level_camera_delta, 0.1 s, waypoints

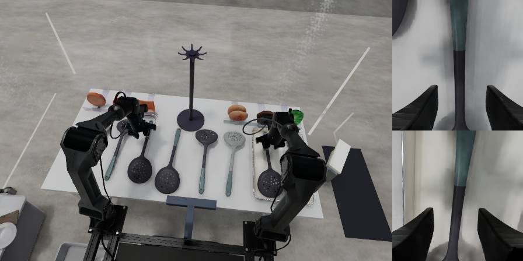R 350 827 451, 10 99 2, 99 -10 5, 41. L -220 833 502, 7 100 -4, 100 -7 -5, 45. Camera 913, 2 84 54, 100 -3 0

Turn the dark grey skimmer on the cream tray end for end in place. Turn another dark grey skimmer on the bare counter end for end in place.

R509500503502517502501 L500500500501501501501
